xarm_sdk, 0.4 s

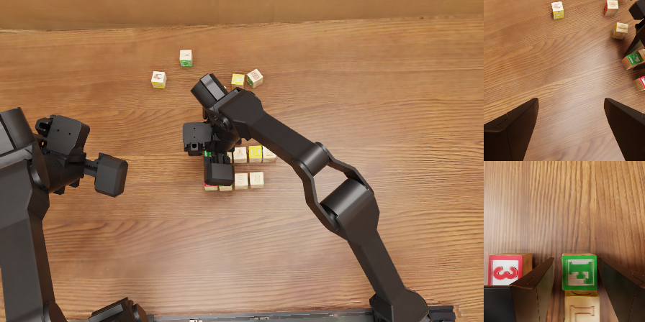R 372 106 30, -1 37 -93, 100 2 0, 40. L 308 305 204, 54 -19 -82, -33 -94 0, 59. Camera 18 39 904, 36 -1 -93, -4 -100 -1
right.set_servo_cartesian([372.1, 106.2, 30.1, -179.8, -21.6, 90.8])
right.set_gripper_position(398)
left.set_servo_cartesian([308.0, 305.1, 203.8, 179.7, -35.0, -19.4])
left.set_gripper_position(581)

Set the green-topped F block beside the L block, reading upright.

right.set_servo_cartesian([365.2, 90.8, 92.8, -179.1, -20.0, 89.6])
right.set_gripper_position(788)
left.set_servo_cartesian([308.2, 305.2, 203.6, 179.7, -34.9, -19.3])
left.set_gripper_position(593)
